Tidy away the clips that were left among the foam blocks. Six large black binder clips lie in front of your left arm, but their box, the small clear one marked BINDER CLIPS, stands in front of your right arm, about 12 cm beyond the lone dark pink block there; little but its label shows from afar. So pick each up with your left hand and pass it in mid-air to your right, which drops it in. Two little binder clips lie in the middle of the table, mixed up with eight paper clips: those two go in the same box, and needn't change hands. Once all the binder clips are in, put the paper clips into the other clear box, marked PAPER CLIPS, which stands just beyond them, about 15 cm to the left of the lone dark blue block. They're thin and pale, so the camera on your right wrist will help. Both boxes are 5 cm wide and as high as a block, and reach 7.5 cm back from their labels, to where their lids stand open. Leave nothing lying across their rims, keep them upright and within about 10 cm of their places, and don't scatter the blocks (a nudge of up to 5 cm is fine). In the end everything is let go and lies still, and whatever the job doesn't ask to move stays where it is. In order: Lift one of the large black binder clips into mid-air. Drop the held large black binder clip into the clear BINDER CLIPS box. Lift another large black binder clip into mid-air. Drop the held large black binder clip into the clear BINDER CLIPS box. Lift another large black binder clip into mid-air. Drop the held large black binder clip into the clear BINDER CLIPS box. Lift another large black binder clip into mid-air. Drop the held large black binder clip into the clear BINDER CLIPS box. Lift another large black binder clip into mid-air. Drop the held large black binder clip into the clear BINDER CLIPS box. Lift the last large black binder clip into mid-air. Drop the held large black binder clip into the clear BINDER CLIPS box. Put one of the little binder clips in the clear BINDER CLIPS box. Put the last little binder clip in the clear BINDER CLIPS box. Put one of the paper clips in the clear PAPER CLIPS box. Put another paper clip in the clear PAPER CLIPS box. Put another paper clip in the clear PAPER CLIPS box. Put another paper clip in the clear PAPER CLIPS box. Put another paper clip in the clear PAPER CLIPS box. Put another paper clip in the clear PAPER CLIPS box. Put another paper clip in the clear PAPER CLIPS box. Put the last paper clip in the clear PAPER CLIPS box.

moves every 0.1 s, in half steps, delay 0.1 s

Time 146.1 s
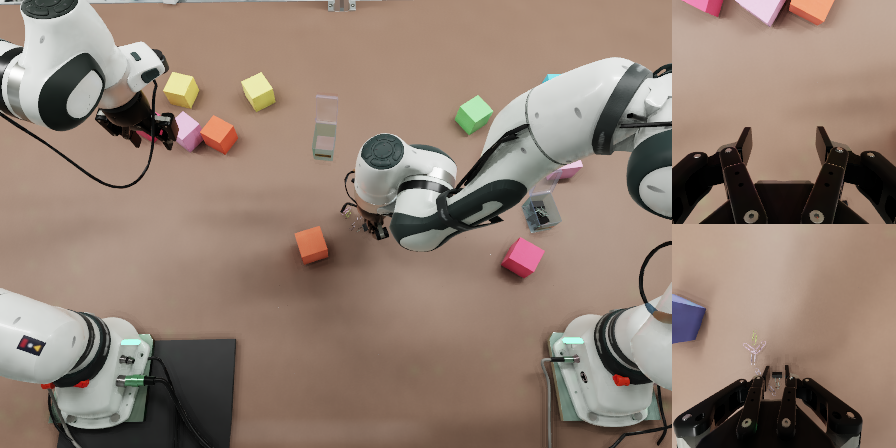C569 R517755350500600501531501405029e599609322 L406700373500600500599500490063e369587268

R494504501498496501472
R495500503500496500472
R495496503500498500484e492498490
R496476502500500500484e500486479
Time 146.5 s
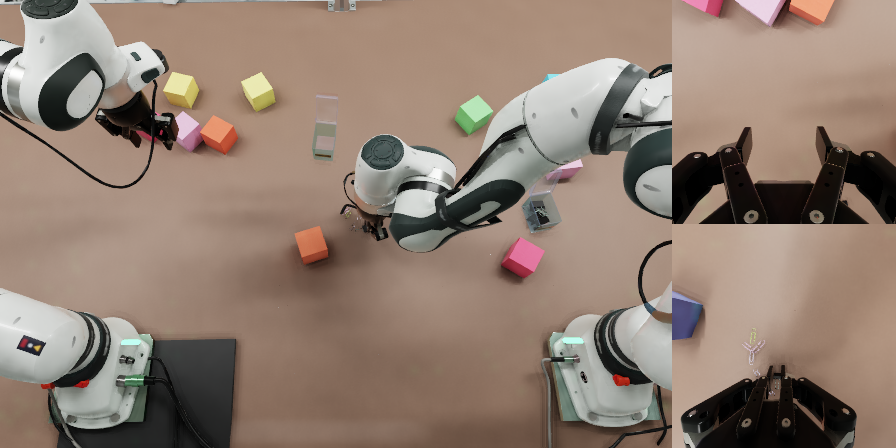C569 R517756349500600500533500406017e598609322 L406700373500600500599500490063e369587268

R498454501500500500484
R505412502502498499490
R517374502
R561364503504480495490
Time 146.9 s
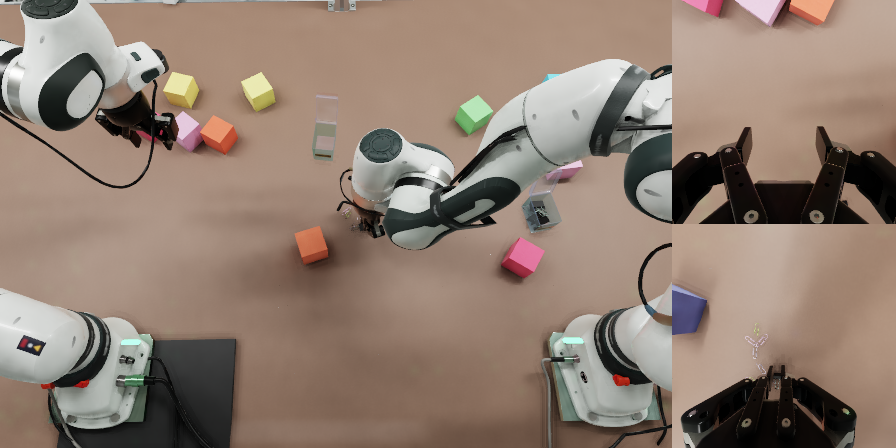C569 R514750350498600498533499406017e600606319 L406700373500600500599500490063e369587268

R604370503504466495490
R666412503504448495490
R710450501506436494490
R738478498508428493490
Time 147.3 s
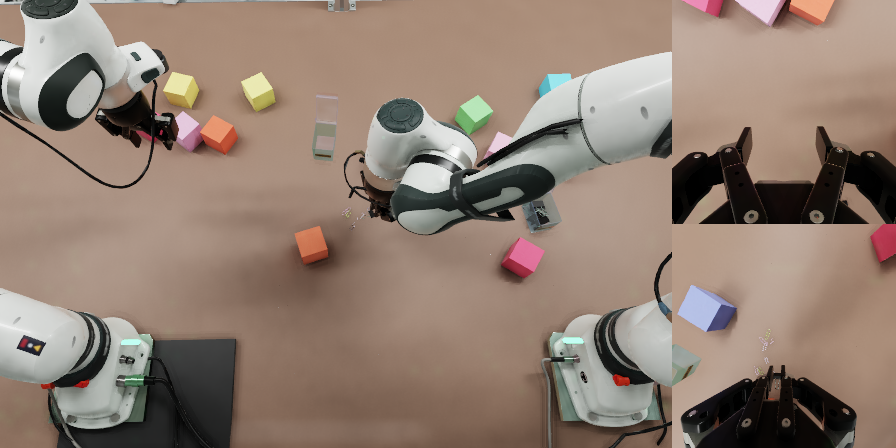C569 R527735352497600496554498416017e610597309 L406700373500600500599500490063e369587268

R741488496510426497490
R739490495510424497490
R734486495511424496490
R735484497513422495490
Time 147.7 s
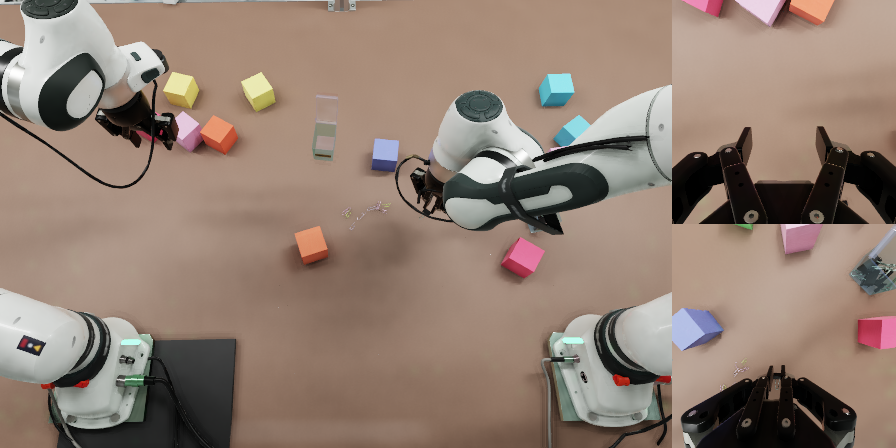C569 R554736353497600495580499440017e619590298 L406700373500600500599500490063e369587268

R734482500513422495490
R732482499511422496490
R726484497510422497490
R708484493508426498490
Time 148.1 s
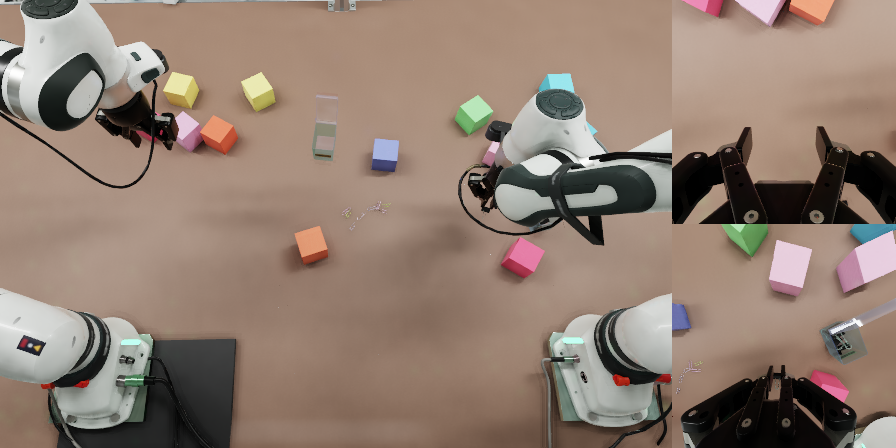C569 R590736356499600497599501483017e627587284 L406700373500600500599500490063e369587268

R694486492508430498490
R649488489508446498490
R607488487507462496490
R560490485506478494490
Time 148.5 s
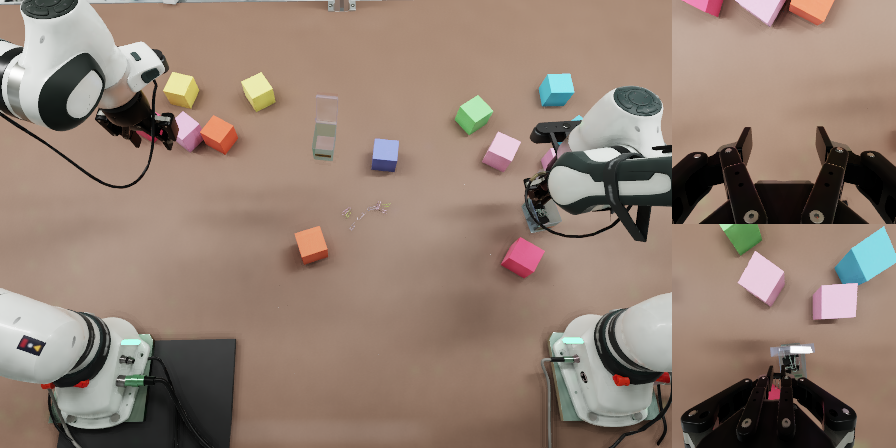C569 R614735357497600497599503513017e633586278 L406700373500600500599500490063e369587268

R531490485506486494490
R519490485506492494490
R517490486506494494490
R517490486506496494490
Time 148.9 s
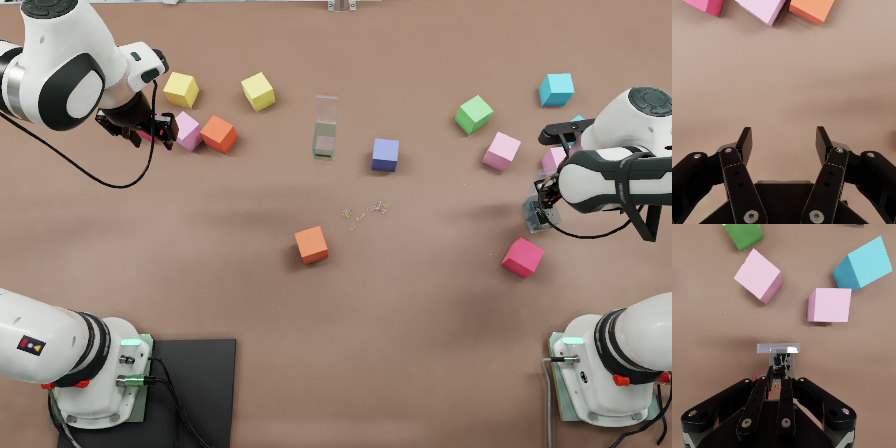C569 R616735357497600498599503517017e634586276 L406700373500600500599500490063e369587268

R516490484506496494490
R516490487504498495490
R511490492
R508490498
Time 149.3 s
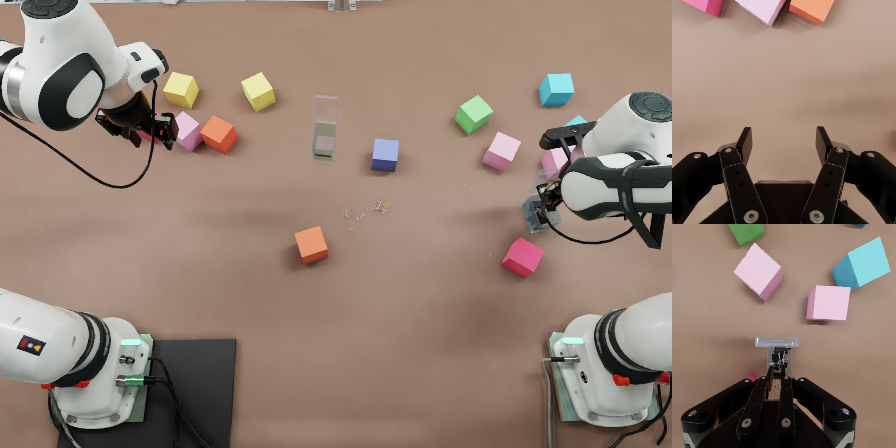C569 R617735355499600499598501520017e635586274 L406700373500600500599500490063e369587268

R503494501
hold
hold
R496504502
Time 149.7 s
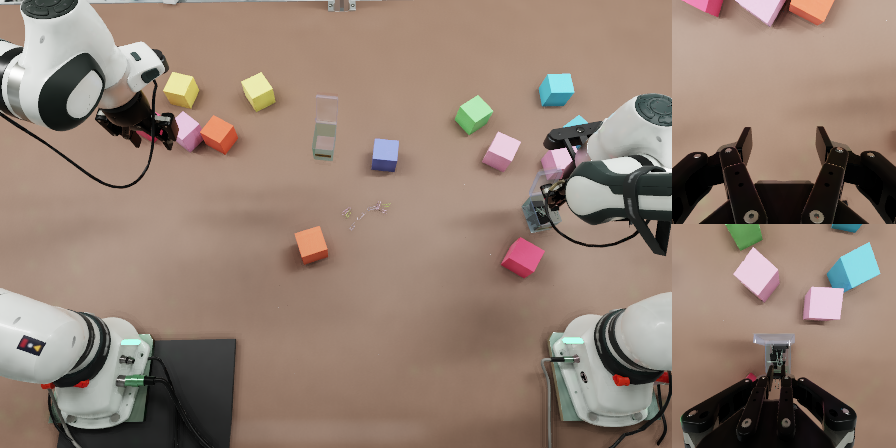C569 R618733355500600501598500519017e635587271 L406700373500600500599500490063e369587268

R496504502
R496504502
R498504501
R499504503
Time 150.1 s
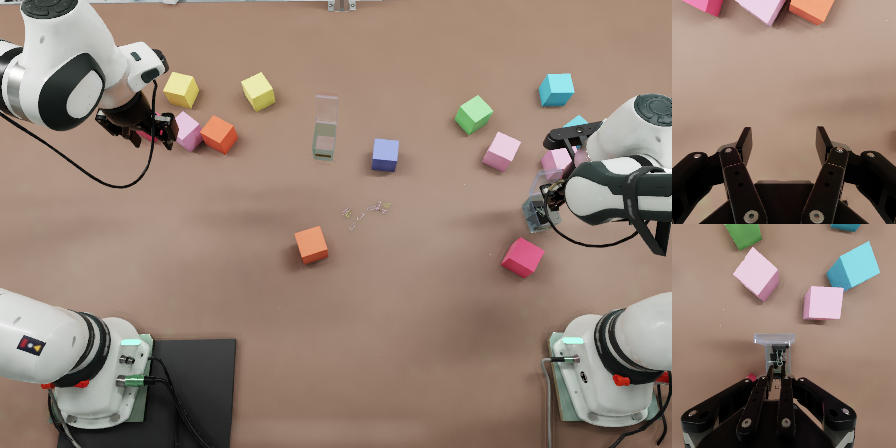C569 R618733355500600501598500519017e635587271 L406700373500600500599500490063e369587268

R499502503
R498502505
R498502505
R500508509
R501514511
R502532520
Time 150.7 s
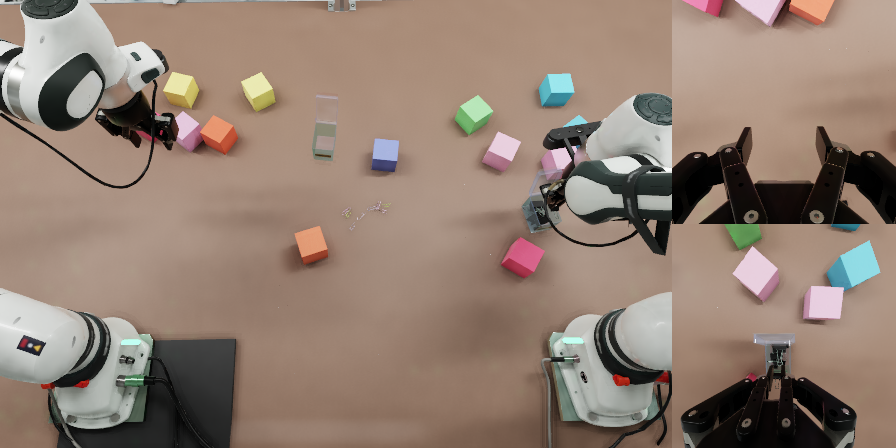C569 R618734355500600500598500519017e635586273 L406700373500600500599500490063e369587268

R503546530
R500548530
R500544525500502500490
R499530519
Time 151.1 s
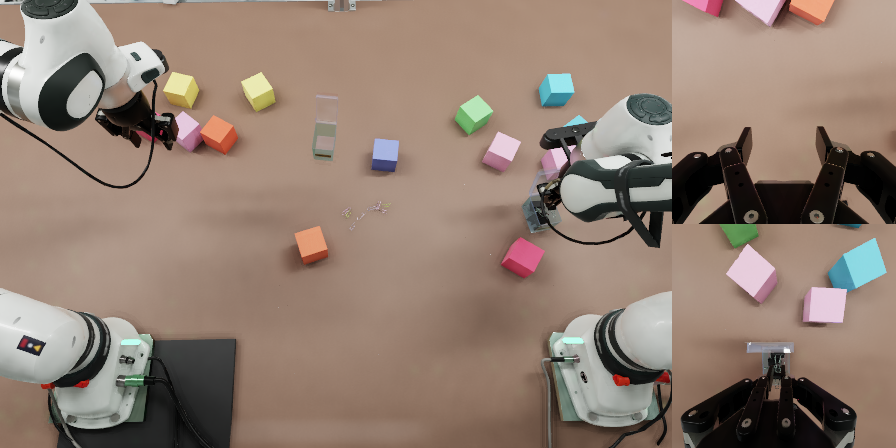C569 R619739357500600499598500519017e633586280 L406700373500600500599500490063e369587268

R500518513
R499506510
R500502509
R501500506
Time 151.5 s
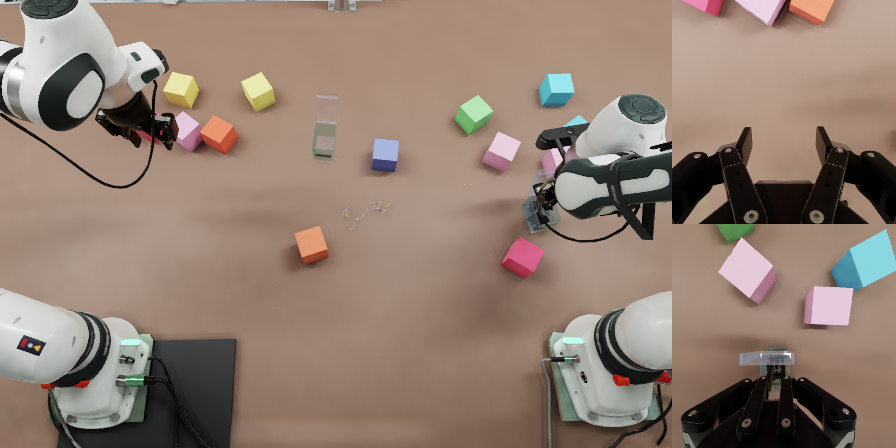C569 R619741359500600498598500518017e633586285 L406700373500600500599500490063e369587268

R501500506
R502484499503498501514
R503468489501496502512
R506440481501496502512
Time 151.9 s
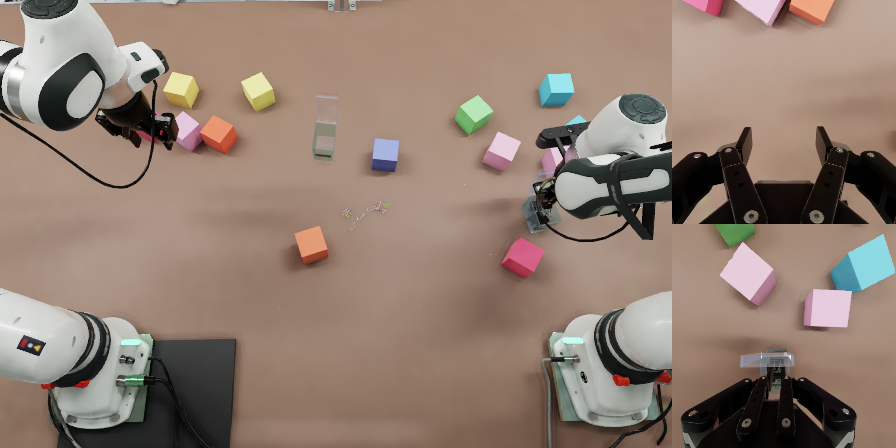C569 R618741359500600499598500518023e633586283 L406700373500600500599500490063e369587268

R507412471501496502505
R506414474
R505426477
R505452479504496503500
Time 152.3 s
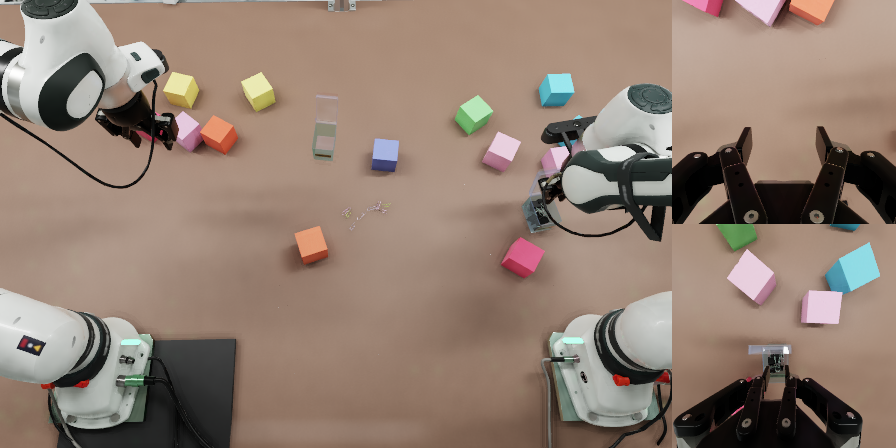C569 R619731358501600499598499518029e634586275 L406700373500600500599500490063e369587268

R504476477
R501490477
R502494478
R501494481
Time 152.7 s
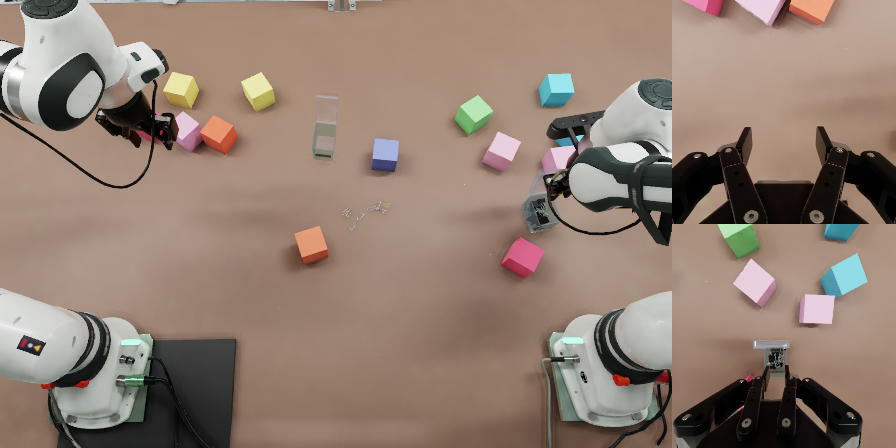C569 R619729358501600499598499518029e635587269 L406700373500600500599500490063e369587268

R500492484
R498490488
R498492492
R498494496
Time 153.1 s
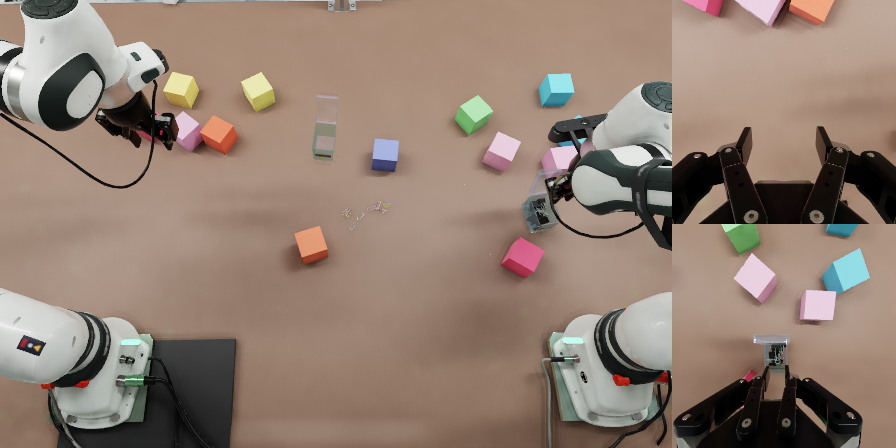C569 R620729355500600499598500519029e636587266 L406700373500600500599500490063e369587268

hold
hold
R499504503
R499504503
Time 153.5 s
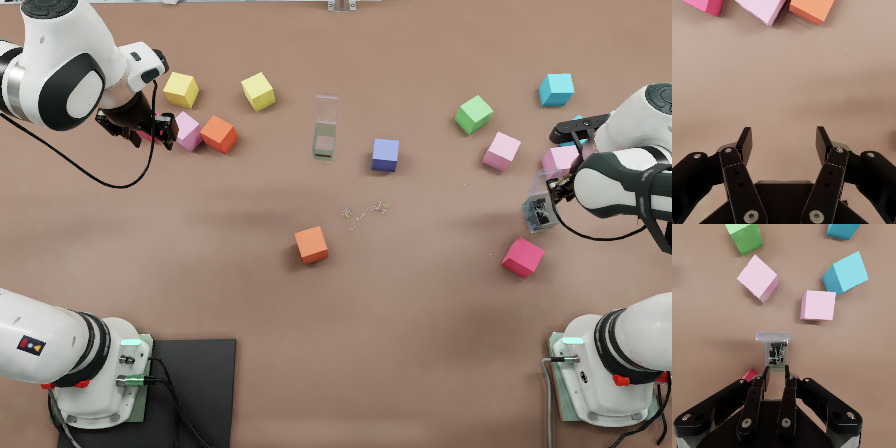C569 R619728355500600500598500520029e637587265 L406700373500600500599500490063e369587268

R499504503
R499504503
R499504503
R499504503
R499504503
R499504503
R490504503500504500500
R479504503500506500500
R437504502500516500492
R394504503500526500492
R353502505500536500492
R327502508500542500500
R316508509500544500500
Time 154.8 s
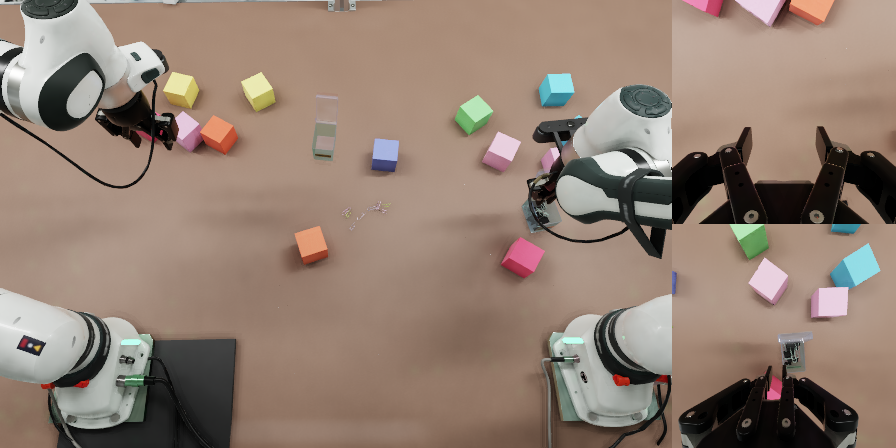C569 R607728354500600500600500508020e635587267 L406700373500600500599500490063e369587268

R314516510498546501500
R314546510498546501500
R311572509496546502500
R311602508496546502500
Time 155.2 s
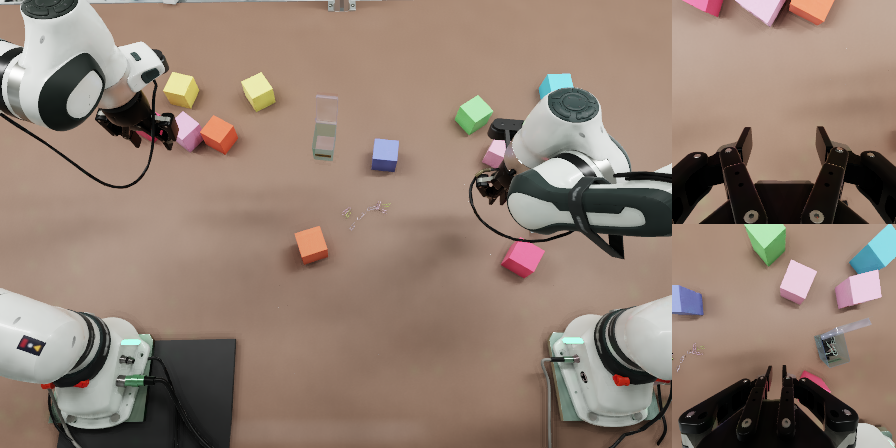C569 R578730354501600502599500484020e627587280 L406700373500600500599500490063e369587268

R311622508495546503500
R305616506493546504500
R302604505494546506500
R302570508496546505500
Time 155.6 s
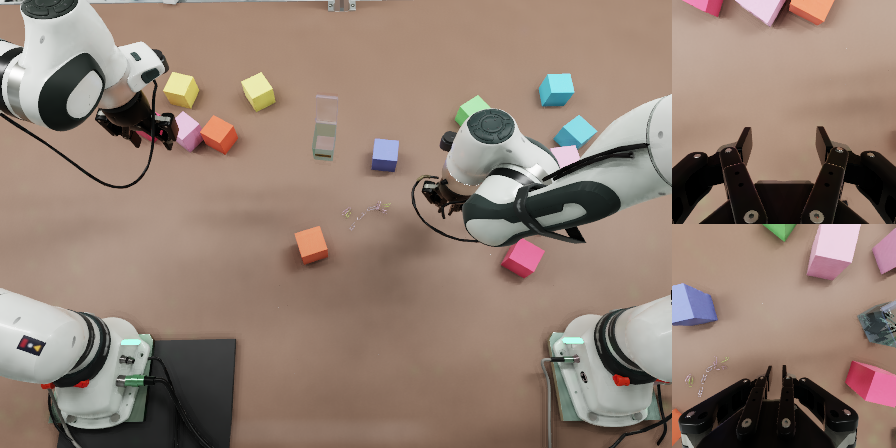C569 R553745353501600501593499463020e616593303 L406700373500600500599500490063e369587268

R305542511499546503500
R312518511500546500500
R320506512501546497500
R352502512502538499500
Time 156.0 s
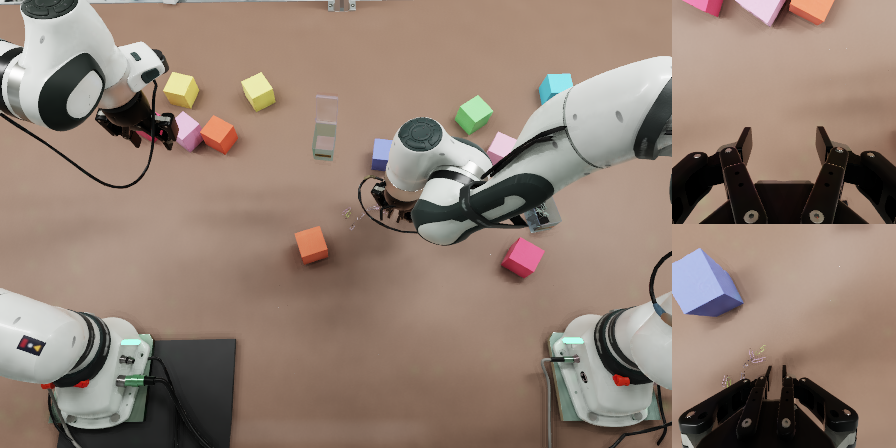C569 R525749353499600499582500443020e603602315 L406700373500600500599500490063e369587268

R380504513502530499500
R427510512502520499500
R459510513501514497500
R482508512503510496500
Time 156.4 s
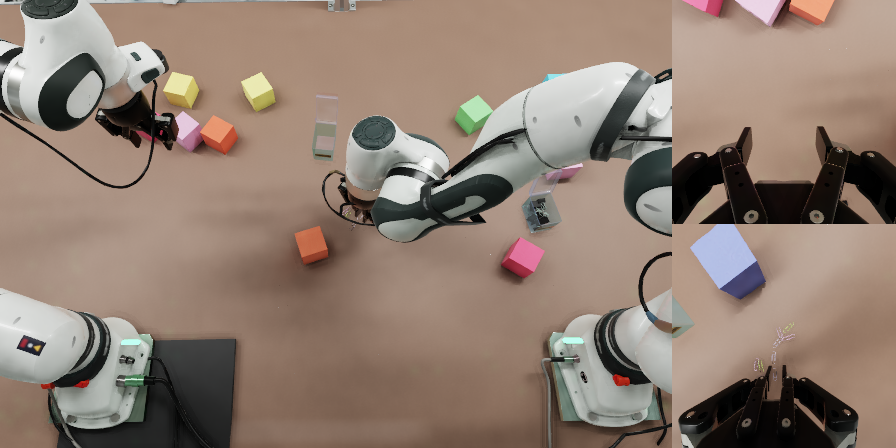C569 R511749354499600499576500435020e596607318 L406700373500600500599500490063e369587268

R490504510503508496500
R491502505504506498500
R490502503
R491502500
